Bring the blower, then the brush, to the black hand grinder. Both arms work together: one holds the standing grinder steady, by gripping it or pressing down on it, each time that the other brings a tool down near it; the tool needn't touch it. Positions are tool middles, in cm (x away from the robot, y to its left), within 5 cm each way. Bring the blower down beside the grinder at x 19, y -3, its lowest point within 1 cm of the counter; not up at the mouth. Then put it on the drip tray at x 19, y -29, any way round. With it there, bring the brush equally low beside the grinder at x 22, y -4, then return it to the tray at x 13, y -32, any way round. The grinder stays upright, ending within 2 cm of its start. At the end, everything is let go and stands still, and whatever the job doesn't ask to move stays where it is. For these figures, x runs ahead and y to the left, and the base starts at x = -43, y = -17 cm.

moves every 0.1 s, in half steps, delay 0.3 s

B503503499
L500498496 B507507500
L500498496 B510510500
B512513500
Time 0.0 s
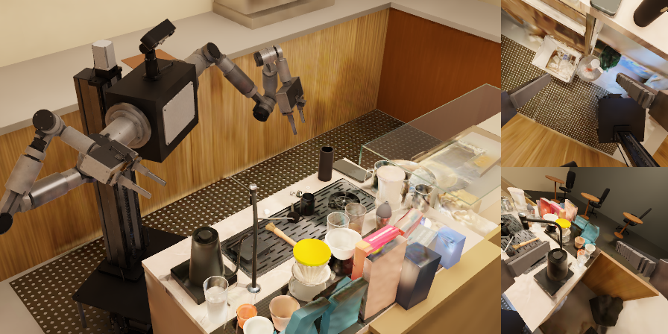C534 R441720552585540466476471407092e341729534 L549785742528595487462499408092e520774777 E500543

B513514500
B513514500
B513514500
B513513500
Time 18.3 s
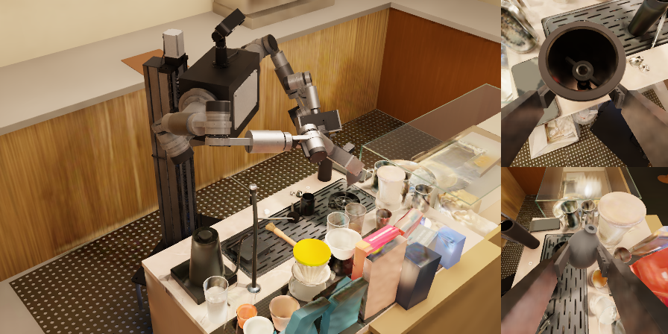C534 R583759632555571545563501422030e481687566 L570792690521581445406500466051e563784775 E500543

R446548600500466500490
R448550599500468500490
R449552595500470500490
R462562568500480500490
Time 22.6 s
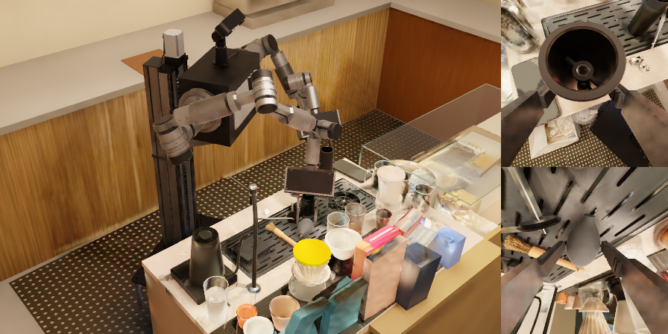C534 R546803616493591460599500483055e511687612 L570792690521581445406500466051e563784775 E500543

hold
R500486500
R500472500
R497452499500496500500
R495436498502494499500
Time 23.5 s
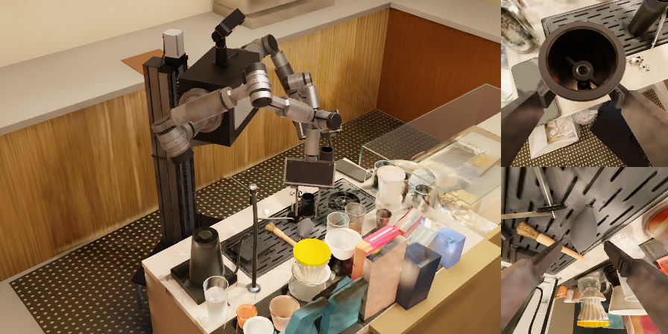C534 R545793616495592461599501488054e506680609 L570792690521581445406500466051e563784775 E500543

R467498481521458505500
R467498481521458505500
R465500481521458505500
R466500483521458505500
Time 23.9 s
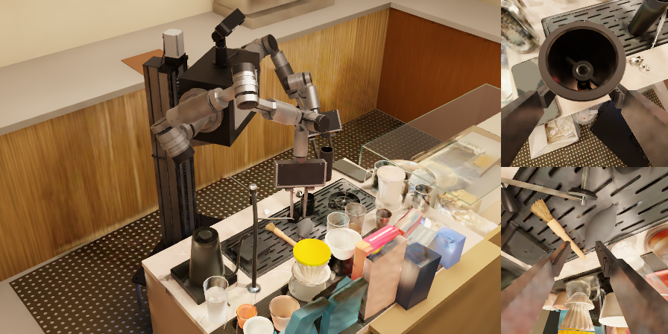C534 R538791612500597474598505518034e497676594 L570792690521581445406500466051e563784775 E500543

R466498483521460505500
R466500483521460505500
R473500487515472505500
R482500492510484503500
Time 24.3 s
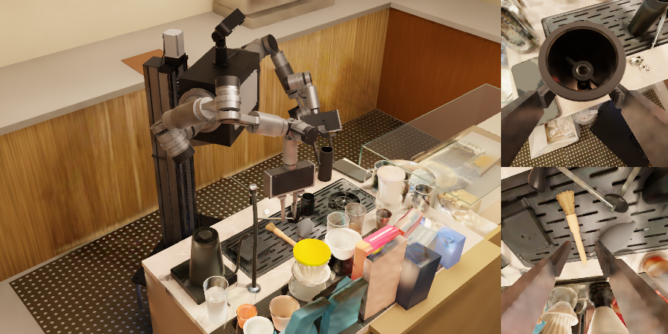C534 R530791609502599490587504550033e485677577 L570792690521581445406500466051e563784775 E500543

R492500497504492500500
hold
hold
hold
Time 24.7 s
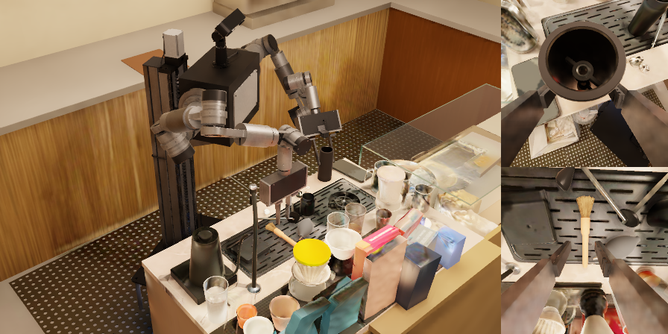C534 R526790606501600499575500566033e477681568 L570792690521581445406500466051e563784775 E500543

R506516498
R513534495
R513554495
R513566495501502502500
R506558498
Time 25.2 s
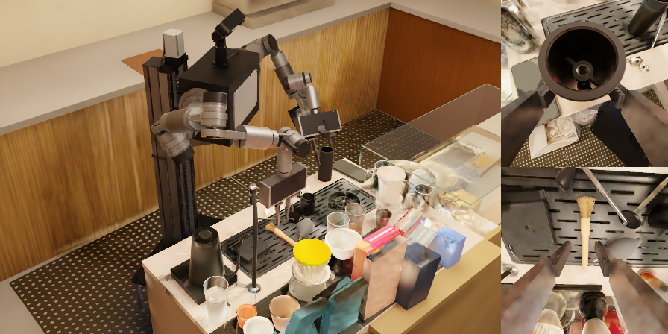C534 R526793606501600500575499566033e478683567 L570792690521581445406500466051e563784775 E500543

R500548500
R500532500
R500520500
R499508498
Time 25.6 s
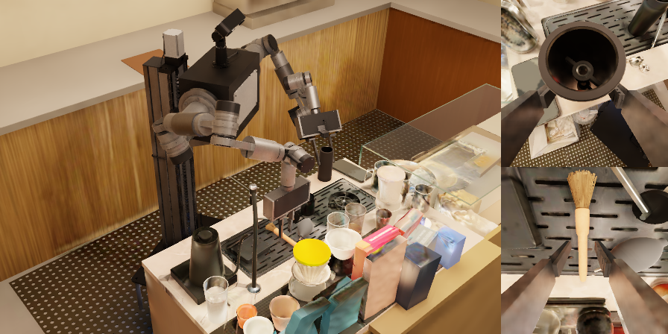C534 R529804605500600501576500565033e484688567 L570792690521581445406500466051e563784775 E500543

hold
R500500500500500500467
R500500500500500500467
R500500500500500500478
